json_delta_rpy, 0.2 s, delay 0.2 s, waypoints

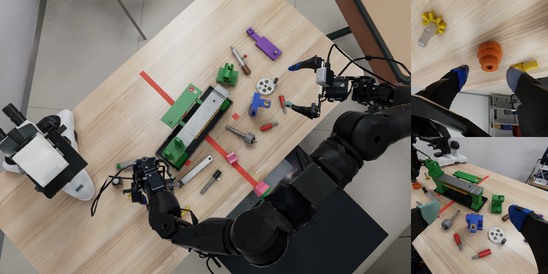R 215 -227 217, 76 60 -24, 62 -78 0, 100. L 259 263 53, -28 21 -94, -59 -81 -1, 54. Camera 67 239 1402, 17 -16 -97, -69 -72 0

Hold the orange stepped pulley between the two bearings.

{"right": {"position": {"x": -0.1, "y": -0.4, "z": -0.2}, "rotation": {"roll": -0.3, "pitch": 0.0, "yaw": -0.2}}, "left": {"position": {"x": -7.5, "y": 2.5, "z": -22.4}, "rotation": {"roll": -0.5, "pitch": 0.0, "yaw": 2.4}, "grip": 0.53}}
